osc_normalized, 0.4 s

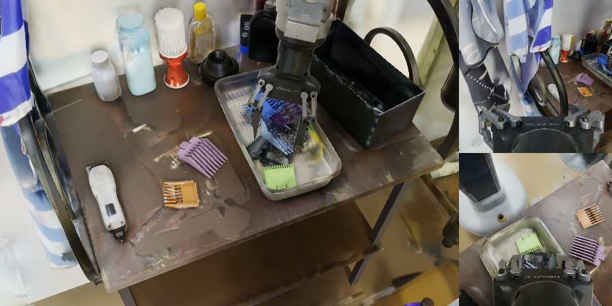R 462 30 71, -23 22 -95, 53 84 7, 60. L 304 464 235, 77 -29 -56, -37 -93 -3, 102. Camera 23 252 703, 56 -19 -81, -32 -95 0

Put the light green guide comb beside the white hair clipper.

[-0.041, -0.035, -0.058, -0.002, 0.000, 0.159, -0.20, 0.000, 0.000, 0.000, 0.000, 0.000, 0.000, -1.00]
